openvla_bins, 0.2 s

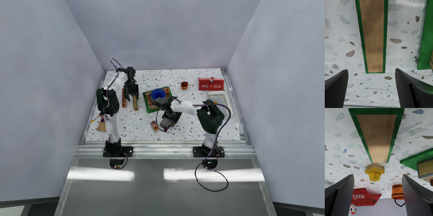R 94 37 976, 19 30 93, -86 -41 30, 57. L -225 -71 1038, 3 49 87, 99 -14 5, 55. Camera 932, -5 -51 -86

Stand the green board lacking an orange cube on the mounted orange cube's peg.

128 129 136 132 129 128 172 128 128 128 128 128 128 164
